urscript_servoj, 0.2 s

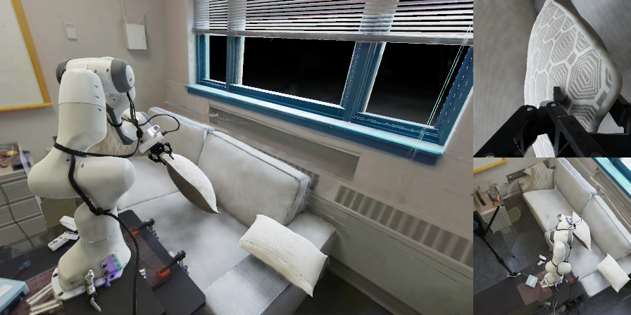R joints 58 28 -8 -114 -46 135 19, 465 407 450, 47 -31 -82, -78 29 -56, 48. Camera -98 -675 1058, 65 62 -44, 71 -70 5
servoj([1.0180, 0.4945, -0.1433, -1.9907, -0.8043, 2.3647, 0.3253])
rq_move(114)

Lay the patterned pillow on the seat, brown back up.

servoj([0.9239, 0.4239, -0.1348, -2.0396, -0.6421, 2.4695, 0.3316])
rq_move(205)
